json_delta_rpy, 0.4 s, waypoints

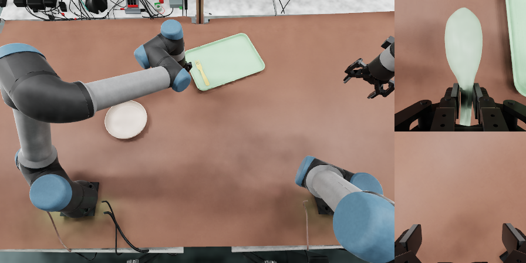R 334 -529 317, 4 1 -100, -66 -75 -3, 85. L 537 116 105, 0 0 -100, 20 -98 0, 14. Camera -102 21 1029, 37 1 -93, -1 -100 -2

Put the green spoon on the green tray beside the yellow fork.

{"left": {"position": {"x": 87.5, "y": -147.5, "z": -8.2}, "rotation": {"roll": 0.0, "pitch": 0.0, "yaw": 9.4}, "grip": 0.00}}
